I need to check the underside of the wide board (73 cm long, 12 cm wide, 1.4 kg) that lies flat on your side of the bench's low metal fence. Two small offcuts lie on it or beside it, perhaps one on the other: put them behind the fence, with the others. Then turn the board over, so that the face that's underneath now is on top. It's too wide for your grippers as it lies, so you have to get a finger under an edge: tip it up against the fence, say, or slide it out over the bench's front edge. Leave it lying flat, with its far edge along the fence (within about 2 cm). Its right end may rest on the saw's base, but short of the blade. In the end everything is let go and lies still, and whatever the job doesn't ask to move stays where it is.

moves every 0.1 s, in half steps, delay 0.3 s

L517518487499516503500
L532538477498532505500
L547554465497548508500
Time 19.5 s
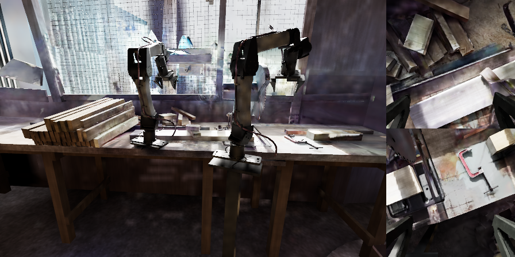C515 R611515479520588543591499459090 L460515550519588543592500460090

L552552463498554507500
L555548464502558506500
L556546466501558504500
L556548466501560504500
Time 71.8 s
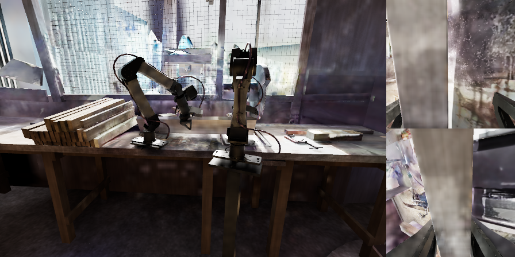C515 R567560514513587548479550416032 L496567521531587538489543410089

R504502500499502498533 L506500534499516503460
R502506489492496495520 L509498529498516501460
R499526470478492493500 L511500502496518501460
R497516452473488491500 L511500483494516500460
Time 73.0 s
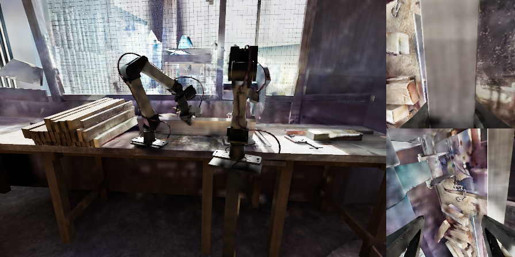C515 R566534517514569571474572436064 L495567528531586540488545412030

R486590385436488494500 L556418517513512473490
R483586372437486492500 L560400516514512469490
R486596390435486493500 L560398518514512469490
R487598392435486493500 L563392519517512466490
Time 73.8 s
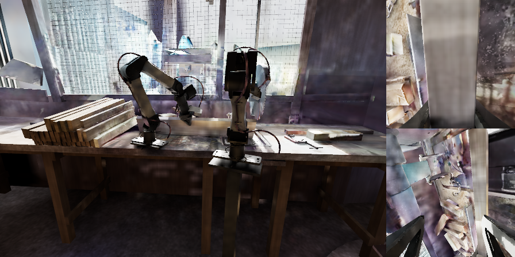C515 R563528503515568572473573437064 L494567526530589535487540409030

R495608431437486492500 L561388498488512468490
R495608431437486492500 L570380505485510465490
R495600431441486492500 L570388503480510465490
R492586434447488495500 L570398497476508464490
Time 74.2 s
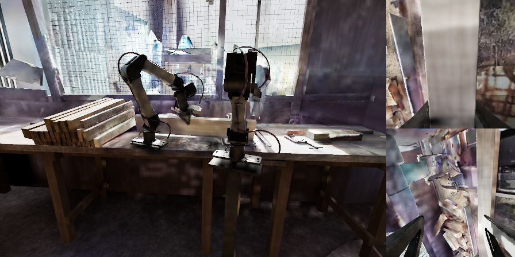C515 R563528501514569571473572436064 L492564520526594521483526405030

R491562442458488497500 L563410487469508465490
R490540450470490499500 L557422474463508469490
R489528459477494500500 L549424466459508471490
R489524466482496503500 L545426461455508472490
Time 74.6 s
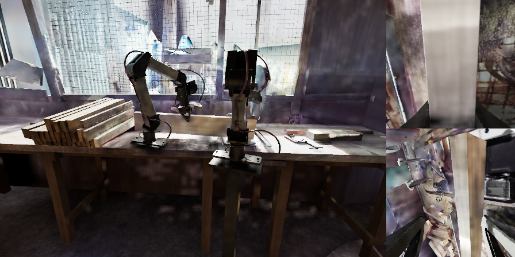C515 R564537498515579560476562425064 L492560518522597505485509402030

R490518474487498505500 L544422458453506471490
R493512481491500504500 L542420452448504470490
R494506489495500504500 L540420448444502470490
R496500495 L538420443441500469490
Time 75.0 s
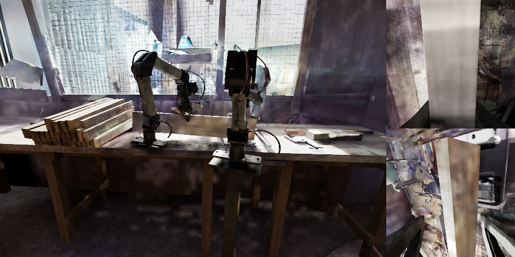C515 R563540495515583553480555419064 L492560516518597486488488401030

L535420435436498471490
R497496503 L531418430432496474490
R498496505 L530416427429494476490
R498496505 L529412425427490476490
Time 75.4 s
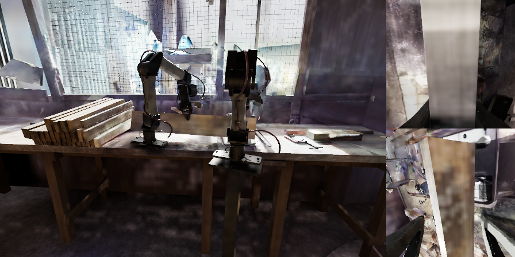C515 R562542492514586550480552417064 L492559514517593469492470405030

R500496504 L530422437434486478490
R500496504 L530432450439484480490
R500496504 L531428452449486479490
R501496504 L532420449455486478490
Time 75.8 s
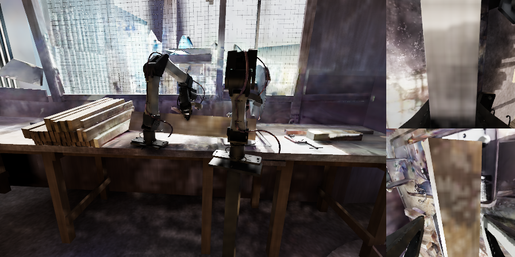C515 R562542492513586550480552417064 L491560512515586452495452412030

R501496504 L531412446461488476490
R501496504 L530410444462488478490
R501496504 L528434451464490479490
R501496504 L526456456469492482490
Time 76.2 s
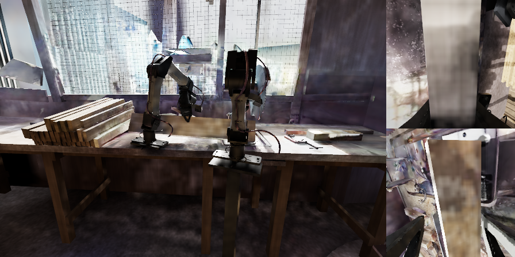C515 R562542492513586550480552417064 L492563513515583446497446416030

R501496504 L523460455469492482490
L522476457470494483490
L515484456471496485490
L512490453470496490490
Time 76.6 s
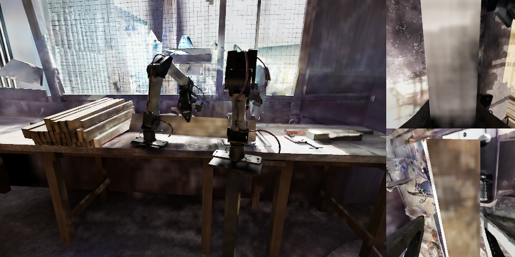C515 R562541492513585550480552417064 L492563514516583447496447415030

L509484452471496492490
L505482451470494494490
L501482452471494496490
L501488452471494498490
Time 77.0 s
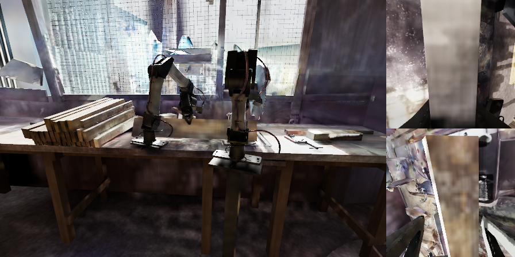C515 R562541493513585551480552417064 L494567516519584449492450414030

L502494454473494497490
L501500457474496499490
L501504459476496498490
L500506460476496498490
L500506460476496498490
L501506459476496498490
L501506459476496498490
L500506460476496498490
L500506460476496498490
L501506459476496498490
L501506459476496498490
L501506459476496498490
L499502464472496500540
L496498467468496499540
L494492472466496500540
L489482476465498503524
L487470471465502505518
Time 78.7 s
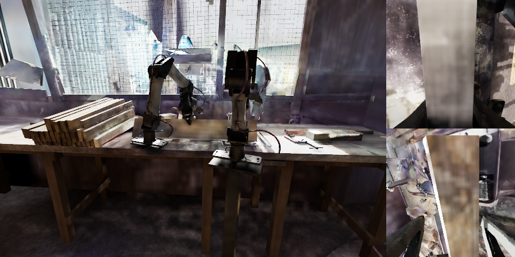C515 R562541493513585551480552417064 L495567516520583448492449414051

L486464469465502505508
L486474469467502504500
L487484473468502506500
L488496475470500505500
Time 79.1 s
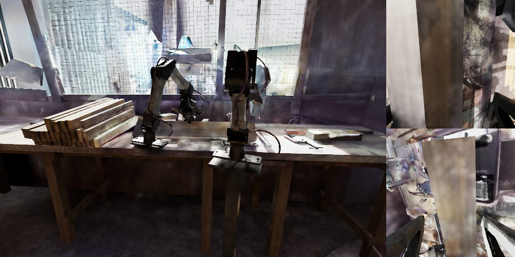C515 R562541493513585551480552417064 L495569520522580445493445417090

L489500476472500506500
L489500476474500505500
L490500480474502505500
L491502482474502505500
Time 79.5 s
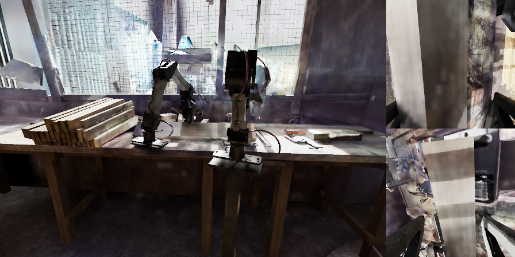C515 R562541493513585551480552417064 L495571522521579442493442419090

L491502482476502505500
L490500480475502503500
L492496479475500503500
L493486481475500503500
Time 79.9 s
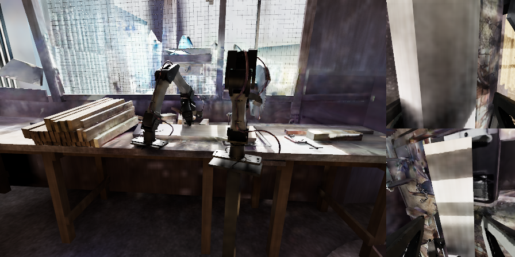C515 R562541493513585551480552417064 L495575525521578441494441420090

L494476483474500504500
L496476495480500503500
L493486505486500503500
L491492505491502504500
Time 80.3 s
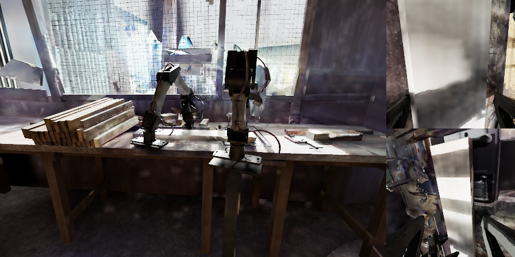C515 R562541493513585551480552417064 L495577529521578440493440420090

L489496504493502505500
L489498498494504507500
L486500492495504508500
L486472490504504509500
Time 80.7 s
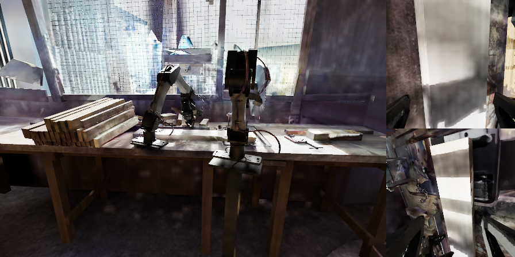C515 R562541493513585551480552417064 L496574534523578442492442419090

L486444490514504510500
L487420482530504510500
L487408473540502510500
L485430454542502514500
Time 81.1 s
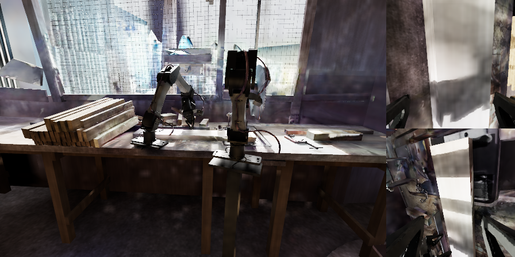C515 R562541493513585551480552417064 L496574536522581445492445417090

L479462446539500517500
L474500448539498519500
L470516454544496520500
L468528461548496518500
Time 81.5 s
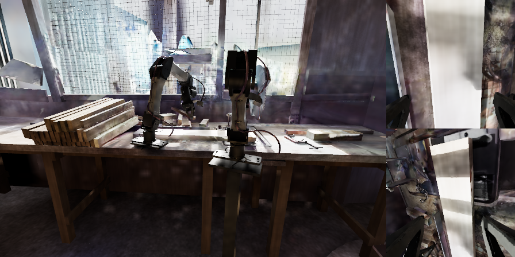C515 R562541493513585551480552417064 L496559534521592466491467406090

L469534469551494515500
L470540473552494514500
L469542475554492514500
L479530491540492509500
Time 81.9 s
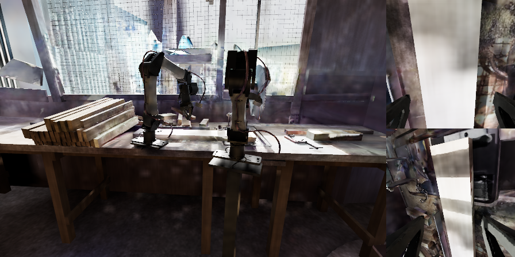C515 R562541493513585551480552417064 L492560524514598487491488401090

L481526496539490507500
L484524497537492507500
L480528486535494508500
L482518492526494507500
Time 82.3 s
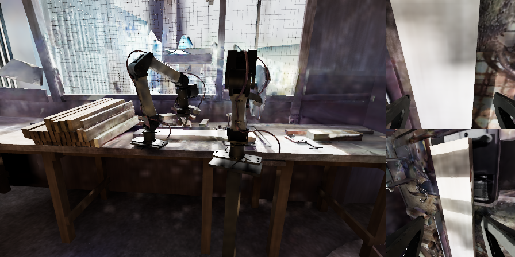C515 R562541493513585551480552417064 L487565517509599509490510401090

L483514500526492505500
L485514499523492504500
L483518494521494505500
L480516493519494506500
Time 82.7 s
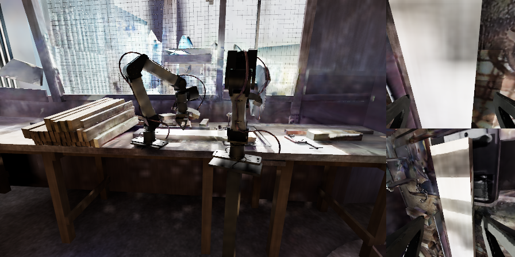C515 R562541493513585551480552417064 L486568515507597523490523403090

L481516494521494505500
L481516494521496505500
L482514498519496506500
L486508503513494506500
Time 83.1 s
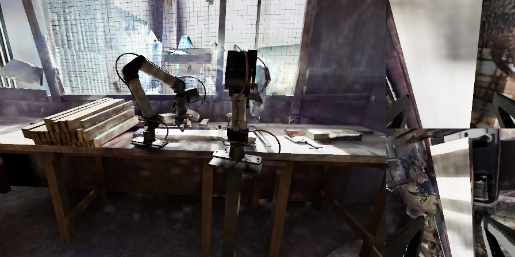C515 R562541493513585551480552417064 L485569513506595531491531406090

L489506506510494505500
L489506504508496503500
L490506502506498504500
L490508502504498505500
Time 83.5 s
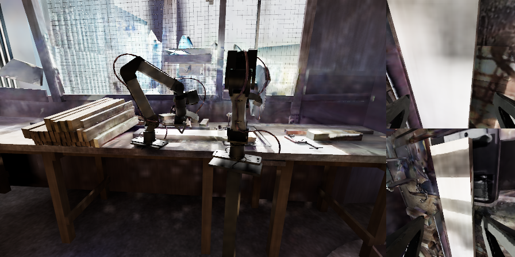C515 R562541493513585551480552417064 L484570512505593537491537408090

L492506501
L494506500
L496504500
L497504499
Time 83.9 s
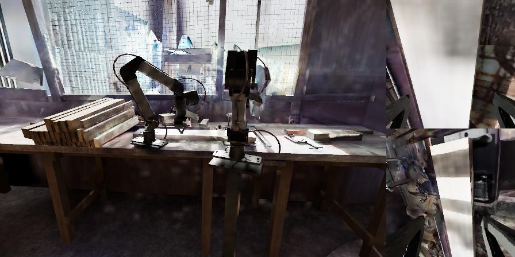C515 R562541493513585551480552417064 L483571513504592539492539408090

hold
hold
hold
hold
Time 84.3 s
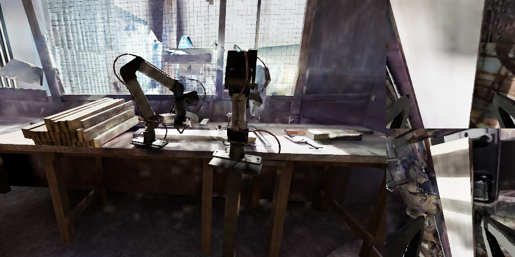C515 R562541493513585551480552417064 L482571513503592539492540409090

hold
L500518500504502499500
L501536502508502499500
L499546503512500498500
L505542507514498497500
L518516530518496491500
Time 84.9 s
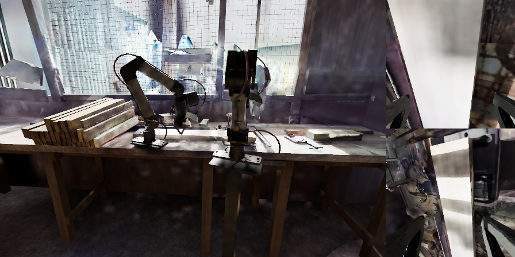C515 R562541493513585551480552417064 L482573512503592540491540409090

L527494550520494486500
L532474567524492484500
L529466577525494486500
L527466577522496490500
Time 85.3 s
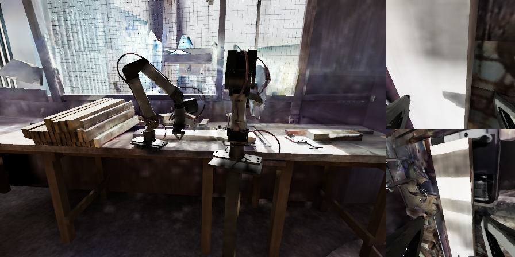C515 R562541493513585551480552417064 L481580513502590544490544411090

L531464580521498488500
L533458592525496486500
L538452599527496486500
L543448601528496485500
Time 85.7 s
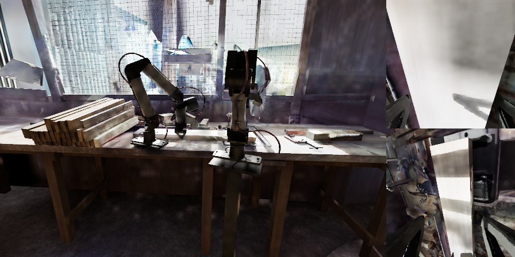C515 R562541493513585551480552417064 L483579519503588548494548413090

L545446603530498482500
L546442604531498480500
L548436615535494478500
L548428615541492478500
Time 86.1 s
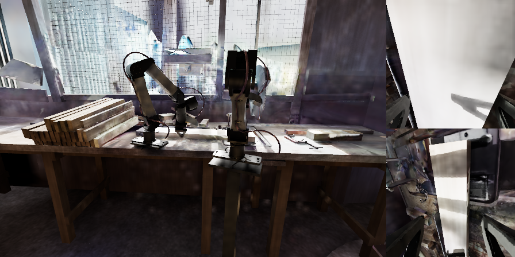C515 R562541493513585551480552417064 L482579526502587548494548413090

L549420612546490476500
L545416603548488475500
L545414601548486475500
L545414601548486475500
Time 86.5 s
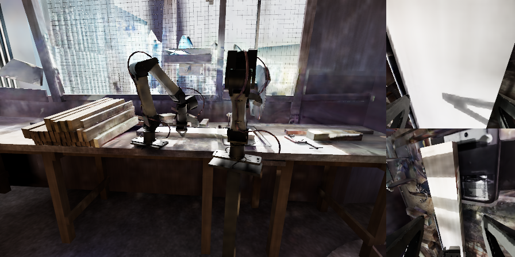C515 R562541493513585551480552417064 L484580531503589546493546412090

L545414601548486475500
L545414601548486475500
L545414601548486475500
L536430583539488479500
L529446566530492484500
L523462549521494488500
L517478532512498491500
L510488509505500496500
L502496489497502499500
L500460478
L498424471494500500500
L500388478489500498500
L503372490482498498500
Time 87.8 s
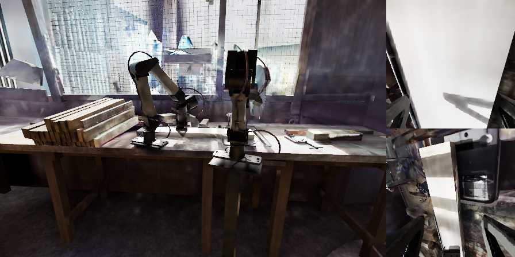C515 R562541493513585551480552417064 L484580530503589546491546412090

L493380488474498504500
L482390481465500509500
L476396477461502510500
L477398474459504511500
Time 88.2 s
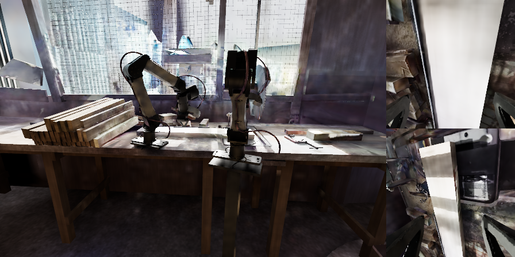C515 R562541493513585551480552417064 L487563529507589545492545411090

L477436472468504510500
L478472470475504507500
L478502470479504508500
L486504480485504506500
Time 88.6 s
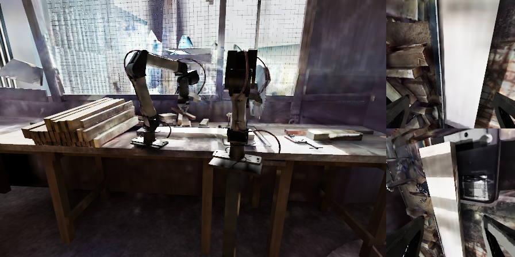C515 R562541493513585551480552417064 L487544531505594534494535406090

L494500489490504502500
L497498493493502498500
L500494496
L504494499
